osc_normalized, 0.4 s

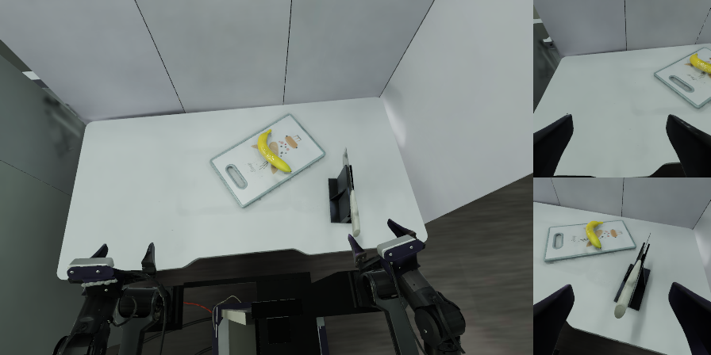R 113 -269 236, 86 21 -47, 27 -96 7, 97. L 112 310 252, 87 4 -48, -1 -100 -10, 99. Camera -12 -14 895, 40 -2 -92, -7 -100 -1

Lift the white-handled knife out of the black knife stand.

[0.042, -0.018, -0.139, 0.130, 0.431, -0.097, -0.63, 0.000, 0.000, 0.000, 0.000, 0.000, 0.000, -1.00]
